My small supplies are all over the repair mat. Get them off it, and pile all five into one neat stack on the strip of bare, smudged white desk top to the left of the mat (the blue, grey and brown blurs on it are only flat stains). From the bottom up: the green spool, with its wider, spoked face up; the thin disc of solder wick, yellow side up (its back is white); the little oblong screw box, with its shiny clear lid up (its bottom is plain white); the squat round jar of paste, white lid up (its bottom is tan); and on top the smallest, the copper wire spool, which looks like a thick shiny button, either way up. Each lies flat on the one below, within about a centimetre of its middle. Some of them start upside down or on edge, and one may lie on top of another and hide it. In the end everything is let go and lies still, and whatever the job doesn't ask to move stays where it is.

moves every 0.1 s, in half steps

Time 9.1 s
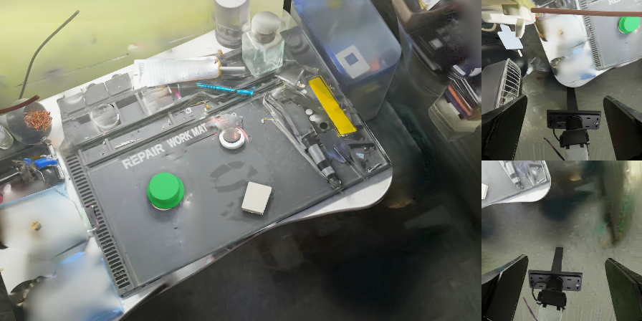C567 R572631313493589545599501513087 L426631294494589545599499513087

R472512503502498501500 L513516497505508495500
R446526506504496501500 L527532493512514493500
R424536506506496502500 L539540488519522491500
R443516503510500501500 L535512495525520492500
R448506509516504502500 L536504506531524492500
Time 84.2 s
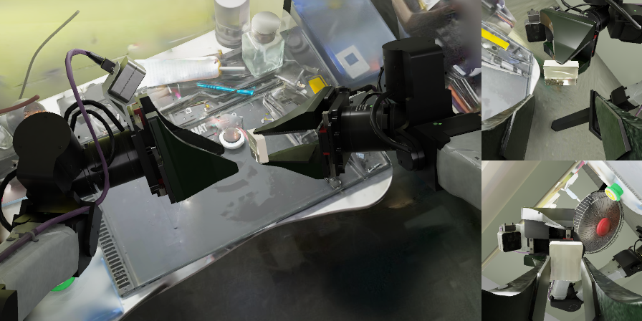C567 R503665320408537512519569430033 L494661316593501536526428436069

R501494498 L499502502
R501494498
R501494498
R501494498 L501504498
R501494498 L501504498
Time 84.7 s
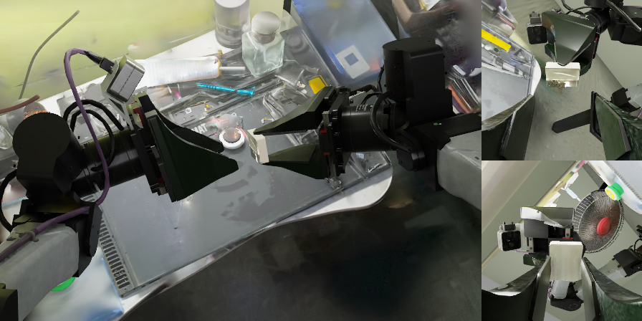C567 R503665320408537512519569430033 L494661317593500537526428436069

R501494498 L514504504
R501496498 L527504507
R500496500 L533502509
R500494500 L527496514
R500494500 L518490517
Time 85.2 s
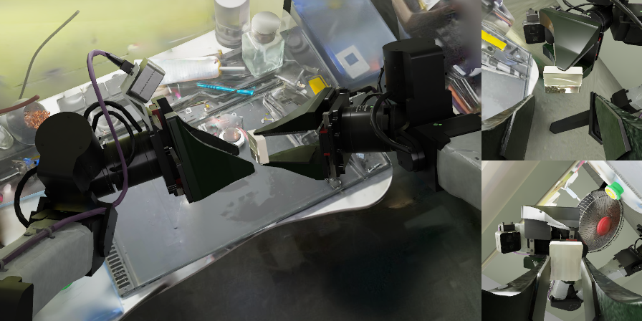C567 R503665320408537512519569430033 L499662317593501536525427437069

R500494500 L516490517
R500494500 L515492514
R500494500 L517494513
R500494500 L511492511
R500494500 L511492511
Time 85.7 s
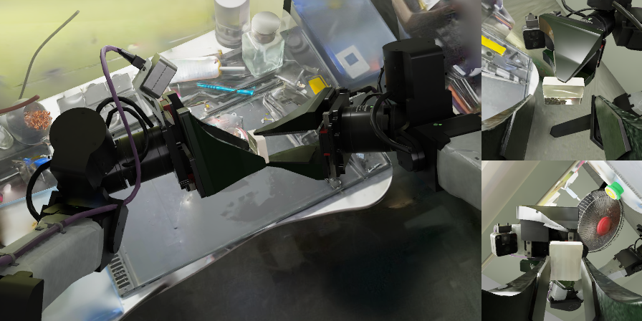C567 R503665320408537512519569430033 L502662318593501537526427437069

R500494500 L509492513
R500494500 L508494510
R500494500 L504494507
R500494500 L500494506
R500496500 L500494506
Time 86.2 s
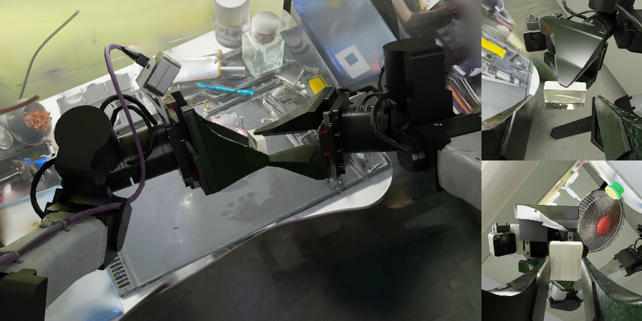C567 R503664320408537512519569430033 L503662319593501537526427437069

L501494504
L501492504
L501492504
L501492504
L501492504
L501492504
L501494504
hold
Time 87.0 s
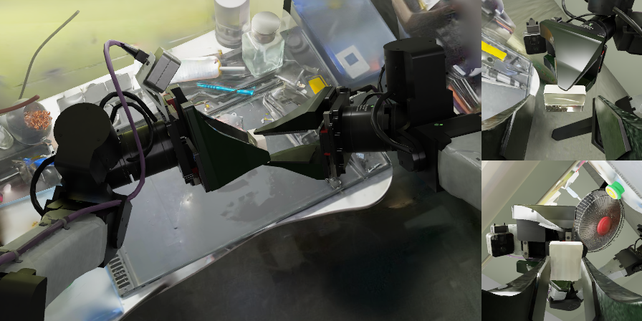C567 R503664320408537512519569430033 L503661320593500537526428436069

hold
hold
hold
hold
hold
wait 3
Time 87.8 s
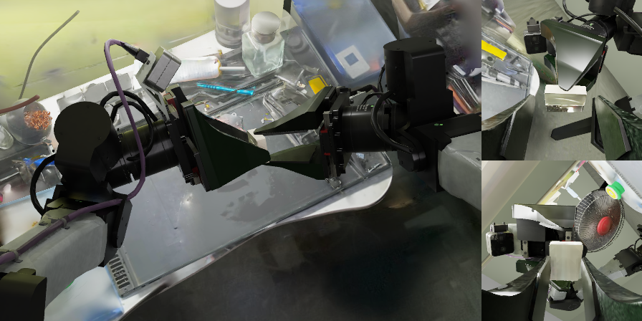C567 R503664320408537512519569430033 L503661320593501537526427436069

hold
hold
L501500498500500500492
L501500498500500500492
L501500498500500500484
L501500498500500500484
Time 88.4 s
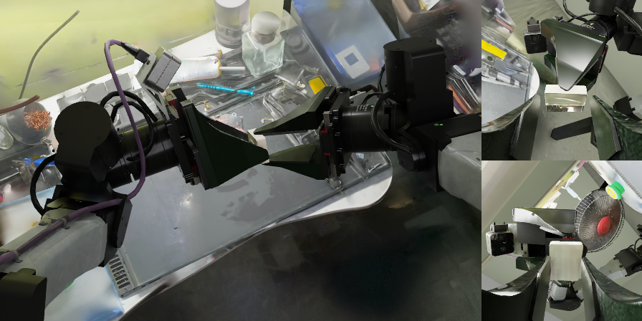C567 R503664320408537512519569430033 L503662320593501537526427437057

L501500498500500500484
L501500498500500500484
L500500500500500500484
L498500499500500500484
L498500499500500500492
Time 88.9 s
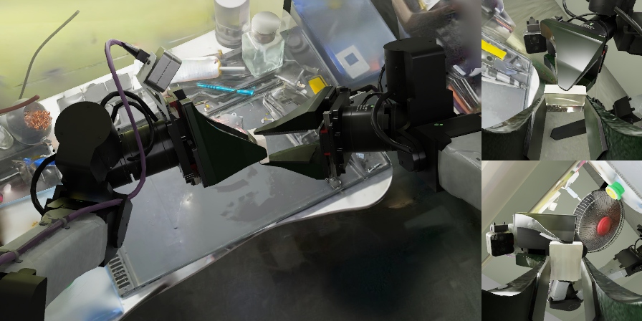C567 R503664320408537512519569430033 L503662320593501537526427437041

L500500500500500500492
L500500500500500500492
hold
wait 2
R500500500500500500527
R500500500500500500527
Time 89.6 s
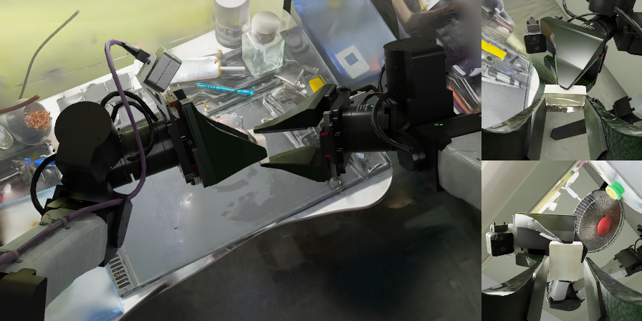C567 R503664320408537512518569430049 L503661320593501537526427437041

R500500500500500500520
hold
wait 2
R528490497 L472500488501500502490
R556478492 L445502475501498502490
R565476489501498498500 L434502468
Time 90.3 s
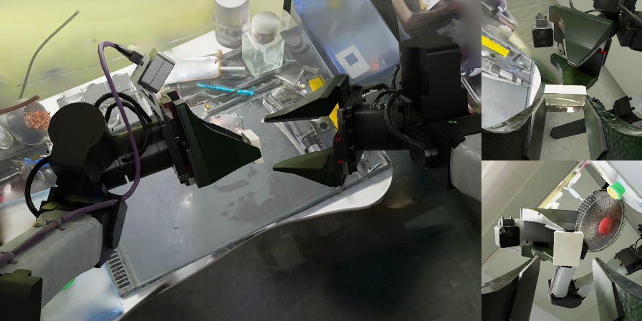C567 R509663321408536514517570430059 L499662320592502539528426439041

R561478483507492489500 L426504453503490513490
R553482479513484483500 L431506440504486524490
R550492476519480474500 L435514428503480534490
R547502473524476467500 L432528432500474539490
R544514468525474461500 L430550439492472543490
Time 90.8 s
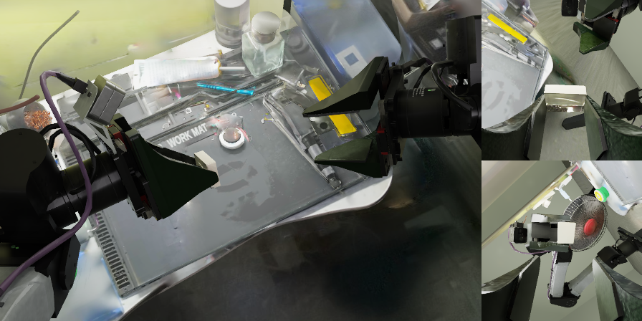C567 R519658321411544514529577442059 L487659310585512551545434440041

R543522470526474457500 L426564445485470546490
R547528473525476455500 L425570446482474549490
R551530474525478453500 L427570447479478552490
R552528477525478453500 L429564448479484554490
R553522479527478454500 L428550453480488557490
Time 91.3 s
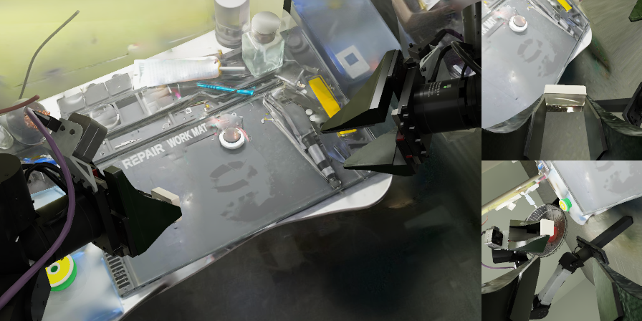C567 R527661319422560515552577463059 L474667302569540560571446454041

R553516479530476452500 L427536457484494558490
R553510479532476453500 L429532458484498558490
R555510482532476453500 L431532458483504555490
R557510482532478453500 L430530460481506555490
R558512485530478452500 L429530464477510554490
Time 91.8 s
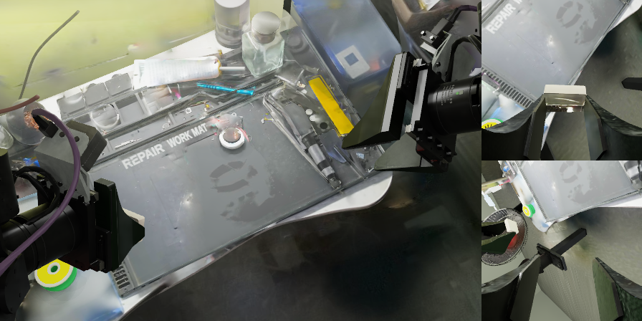C567 R534662317434573520571569485059 L464670297552563557585467459041

R559510487532478451500 L431532465475514553490
R559512487530478450500 L433534465472518550490
R559512487530478450500 L433530465472520550490
R558516485528478452500 L434528468470522548490
R559522481526478451500 L434524469469524545490
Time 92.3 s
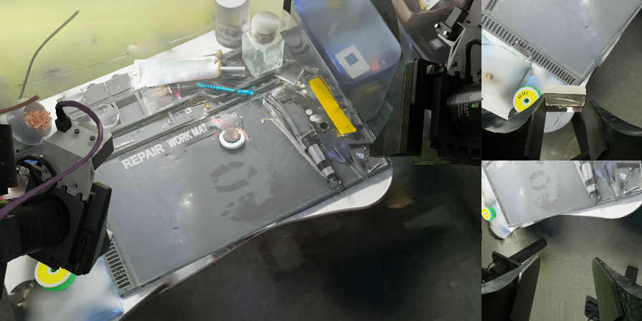C567 R543661317450581532586550508059 L453674295534584542588487455041

R559526481526478449500 L436522470468528541490
R558524487528478450500 L438520471467530539490
R556520492532478451500 L438520471465534538490
R554518498535476449500 L438520471463534538490
R556516501535476449500 L442524470464532534490
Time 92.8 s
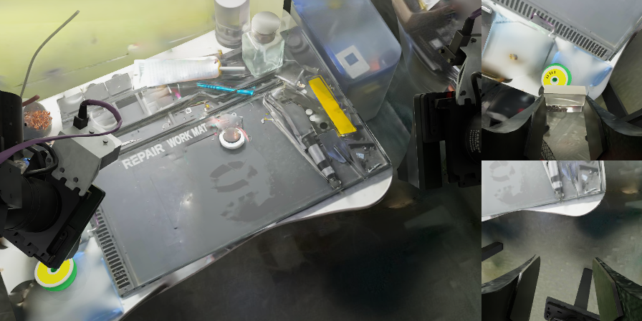C567 R553663313467584544594522527059 L441678294516597520581499441041

R555514505534478451500 L446526469465530530490
R543510510525484461500 L461520469473522522490
R528508510514488471500 L474520474480514513490
R517508513508492479500 L484520477488510507490
R512510508502496484500 L489526478488508505490
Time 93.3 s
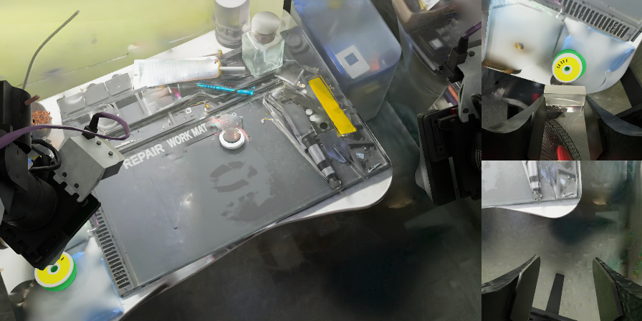C567 R558663313475581552593505536059 L436681293507599510575501434041

R509510505501498488500 L492530477489506503490
R508512502499498487500 L494536478489504501490
R508512502499498489500 L495536482489504501490
R508512502499498489500 L496534484491504502490
R508512502499498489500 L495534486492504500490
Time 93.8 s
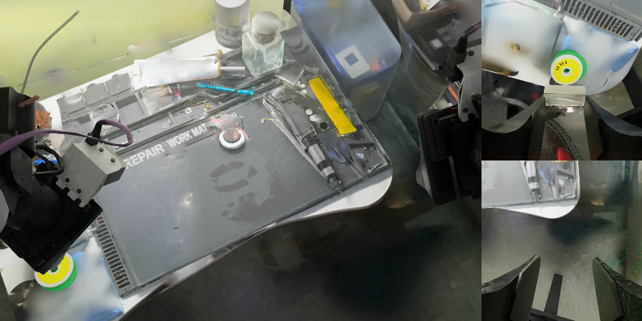C567 R558663313476581553593505536059 L436685292506599508575501433041

R508512502499498489500 L496528484494504500490
R508512502499498489500 L496522484494504500490
R508512502499498489500 L496518484494504500490
R508512502499498489500 L496516484492504500490
R506510502498498491500 L496516482492504500490
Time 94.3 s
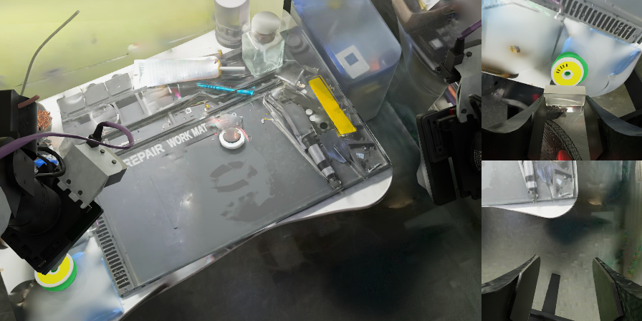C567 R558664313477582553593502537059 L436686293506599508574501433041

R504508501500498494500 L496516482492504500490
R504506501 L496516482492504500490
R502506501 L496516482492504500490
R499504502 L496516482492504500490
R499504502 L496516482492504500490
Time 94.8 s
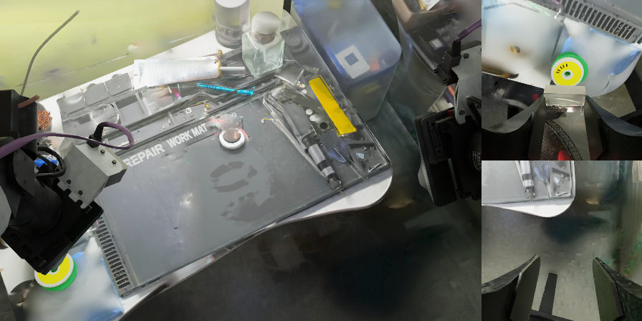C567 R559664313479582553593500537059 L436686293506599508574501433041

R500504500 L496516482492504500490
R500504500 L496514482494502500490
R500504500 L497508487
L500504494
hold
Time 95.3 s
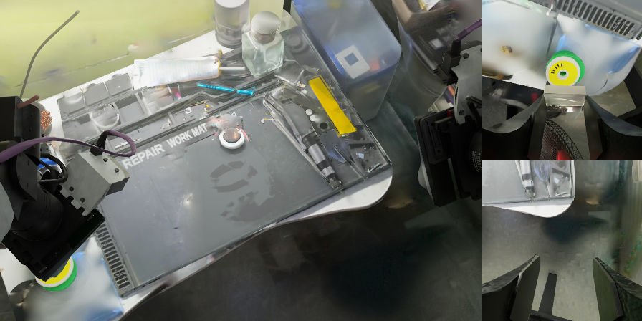C567 R559664313479582553593500537059 L436688291506600505573499432041

hold
hold
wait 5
L498512501
L496522501
L496528501
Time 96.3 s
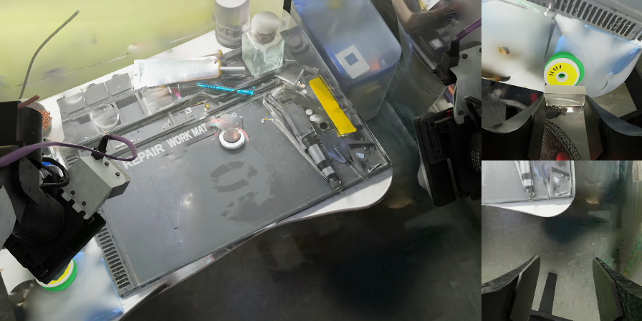C567 R559664313479582553593500537059 L436690290506600505573499432041

L495522505
L496520507
L496520507
L497522503
L497520503
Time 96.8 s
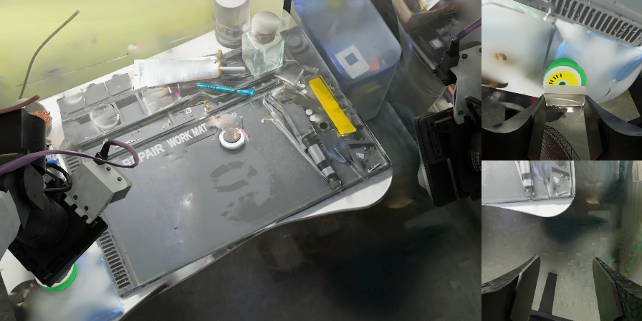C567 R559664313479582553593500537059 L435694290506600505573499432041

L497516503
L496514505
L497512503
L498510501
L498508501
